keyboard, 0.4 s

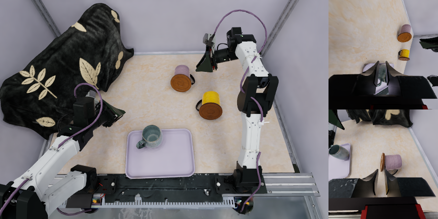R 143 683 611, -92 37 9, 15 13 98, 21. L -209 724 391, 33 57 75, 65 -71 26, 19. Camera 855, -2 87 49, 100 2 0

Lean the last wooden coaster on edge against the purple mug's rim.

R> d1 x1
